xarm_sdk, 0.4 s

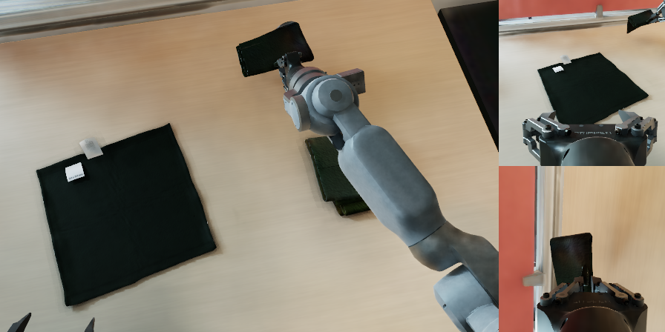R 740 -113 122, 76 6 -64, -64 -6 -77, 12. L 295 343 166, 77 -21 -60, -26 -97 1, 102. Camera 109 75 1003, 42 -8 -90, -19 -98 0
right.set_servo_cartesian([739.8, -113.5, 122.1, -130.0, -0.3, -85.1])
right.set_gripper_position(104)
left.set_servo_cartesian([295.2, 343.1, 165.7, 179.1, -53.0, -14.3])
left.set_gripper_position(850)

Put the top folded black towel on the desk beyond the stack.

right.set_servo_cartesian([752.3, -99.4, 91.5, -129.8, -0.5, -84.3])
right.set_gripper_position(0)
